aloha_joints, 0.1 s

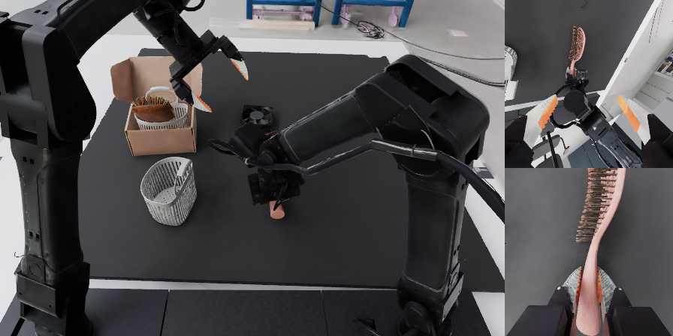R joints 49 109 59 -24 21 31, 308 -63 34, 43 -7 -90, 14 -98 15, 22. L joints -19 115 123 -82 35 -44, 363 46 281, 0 -61 -79, 32 -75 58, 90. Camera -206 0 627, 71 -2 -70, -1 -100 2
[-0.331, 2.000, 2.140, -1.429, 0.615, -0.766, 0.99, 0.861, 1.907, 1.027, -0.416, 0.359, 0.539, 0.24]

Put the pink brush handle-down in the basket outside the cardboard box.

[-0.331, 2.000, 2.140, -1.429, 0.615, -0.766, 1.00, 0.889, 1.792, 0.954, -0.372, 0.441, 0.472, 0.00]
